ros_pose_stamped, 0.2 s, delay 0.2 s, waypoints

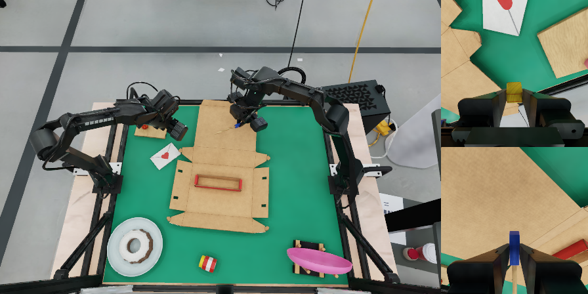R 217 -58 109, -25 31 -92, -82 -58 2, 11. L 209 206 110, 33 -31 -89, 61 79 -5, 22. Camera -284 9 1012, 40 1 -91, 1 -100 -1
right_pose: {position: {x: 0.2166, y: -0.0582, z: 0.1090}, orientation: {x: -0.868, y: 0.453, z: 0.186, w: 0.084}}
right_gripper: {position: 0.0111}
left_pose: {position: {x: 0.2091, y: 0.2058, z: 0.1100}, orientation: {x: 0.310, y: 0.923, z: -0.096, w: 0.209}}
left_gripper: {position: 0.0222}

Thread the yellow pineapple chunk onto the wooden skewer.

right_pose: {position: {x: 0.2278, y: -0.0450, z: 0.1137}, orientation: {x: -0.885, y: 0.415, z: 0.193, w: 0.091}}
right_gripper: {position: 0.0000}
left_pose: {position: {x: 0.1971, y: 0.1889, z: 0.1202}, orientation: {x: 0.316, y: 0.913, z: -0.107, w: 0.234}}
left_gripper: {position: 0.0194}
